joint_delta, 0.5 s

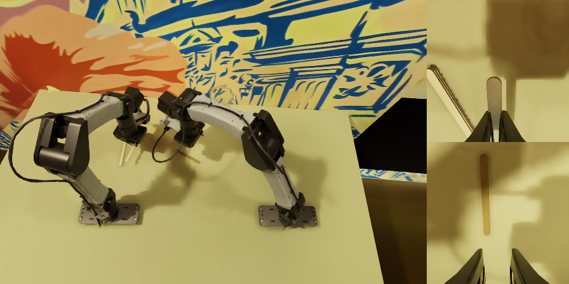R joints 55 124 109 -75 0 -6, 241 36 104, 1 0 -100, 88 -48 1, 22. L joints -13 95 60 -57 -2 4, 260 254 58, -4 5 -100, -30 -95 -3, 8. Camera -192 -32 925, 47 -2 -88, 1 -100 2

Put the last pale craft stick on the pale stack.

R511523466540498525501 L570490477531516426497
